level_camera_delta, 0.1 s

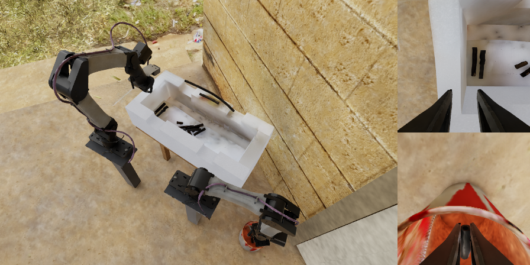R 301 1295 181, 13 99 1, 8 0 -100, 11. L -238 851 753, 14 97 19, 82 0 -58, 30. Camera 1401, 0 85 52, 100 0 0

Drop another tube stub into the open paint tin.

R495511502500500501498 L500500500500500500499
